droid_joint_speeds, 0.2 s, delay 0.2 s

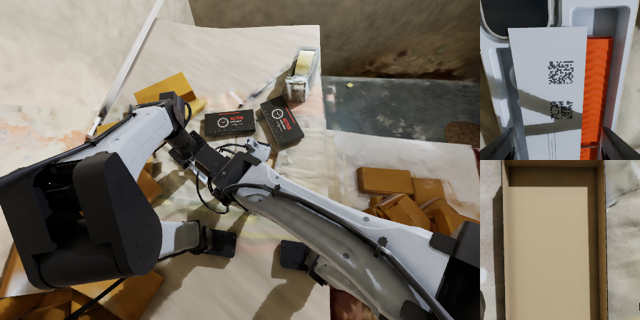R joints 58 89 56 -54 25 69, 200 26 77, 39 -17 -90, -21 -97 9, 98. L joints 16 90 55 -55 2 -36, 250 231 44, 1 -3 -100, 79 -61 3, 57. Camera 64 19 565, 35 12 -93, 13 -99 -8

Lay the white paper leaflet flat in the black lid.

[-0.08, 0.00, 0.16, -0.15, 0.00, -0.08, 0.00, 0.00, 0.03, -0.05, 0.08, 0.00, 0.00, 0.43]
